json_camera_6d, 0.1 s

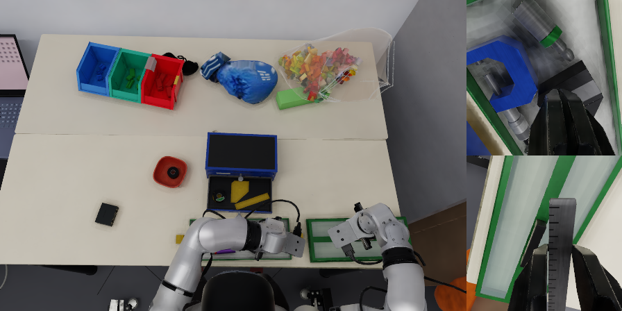R 309 193 910, -2 36 93, -39 -86 32, 16. L 88 237 963, -1 36 93, -30 89 -35, 0. Camera 1018, 2 -37 -93
{"right": {"position": [0.309, 0.193, 0.910], "rotation": [-0.922, 0.354, -0.154, -0.386, -0.864, 0.323], "gripper": 0.016}, "left": {"position": [0.088, 0.237, 0.963], "rotation": [0.953, 0.286, -0.104, -0.304, 0.886, -0.349], "gripper": 0.000}}

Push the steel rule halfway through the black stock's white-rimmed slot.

{"right": {"position": [0.309, 0.193, 0.910], "rotation": [-0.922, 0.356, -0.155, -0.388, -0.864, 0.321], "gripper": 0.000}, "left": {"position": [0.095, 0.236, 0.963], "rotation": [0.970, 0.229, -0.080, -0.243, 0.902, -0.357], "gripper": 0.000}}
